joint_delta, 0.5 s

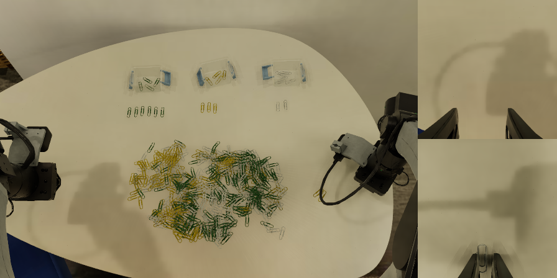R joints -15 106 66 -50 0 -69, 308 -313 13, 0 0 -100, 80 -59 0, 12. L joints 30 79 62 -56 9 28, 265 349 129, 33 -1 -94, 0 -100 0, 40. Camera 3 -5 853, 44 4 -90, 2 -100 -4

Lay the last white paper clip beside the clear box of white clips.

R500459498501501499493 L500500500500500500501
